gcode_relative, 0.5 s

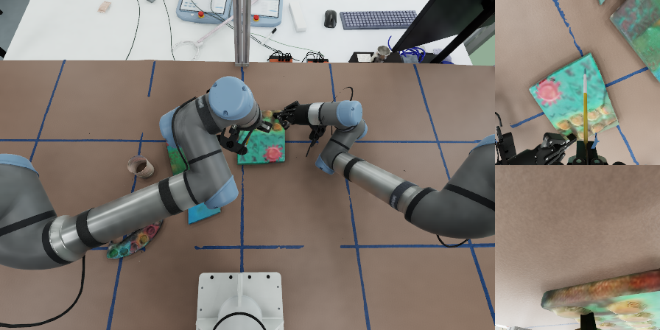R 692 -144 33, 39 64 -66, -86 51 0, 0. L 562 -42 193, 36 -19 -92, 47 88 0, 5. Camera 194 -4 829, 34 -2 -94, -1 -100 2

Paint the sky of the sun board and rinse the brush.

T1 G91 G1 X0.0 Y0.0 Z0.0 A0.0 B0.0 C0.0 S0.2
T2 G91 G1 X0.3 Y0.4 Z-16.5 A0.0 B-0.2 C7.4 S0.0
